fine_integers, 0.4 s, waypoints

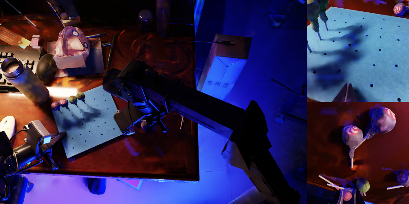R 396 -149 77, 0 -24 -97, 100 0 0, 14. L 498 123 17, 17 -91 -38, -98 -19 0, 0. Camera 158 -3 766, 36 -21 -91, -51 -86 0
39632,-14866,7676,20897,20894,-2593,1427,49764,12283,1679,16528,-13609,11096,0

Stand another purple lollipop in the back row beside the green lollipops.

39535,-15025,6818,20868,20924,-2778,1525,49491,12354,1196,16720,-13538,10838,0
